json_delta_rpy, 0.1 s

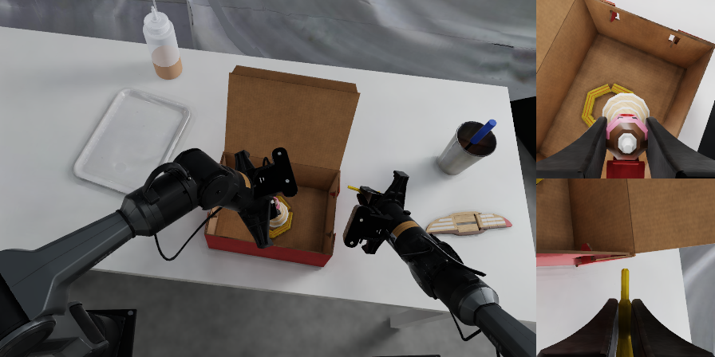R 322 -163 135, 73 35 -59, 66 -13 74, 9. L 257 13 178, 24 -42 -87, -92 -38 -7, 27. Camera -2 14 851, 42 2 -91, 14 -99 5

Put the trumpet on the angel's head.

{"right": {"position": {"x": -5.2, "y": 5.3, "z": 5.1}, "rotation": {"roll": -1.1, "pitch": -2.5, "yaw": 2.9}, "grip": 0.00}, "left": {"position": {"x": 0.0, "y": -0.1, "z": -0.5}, "grip": 0.00}}
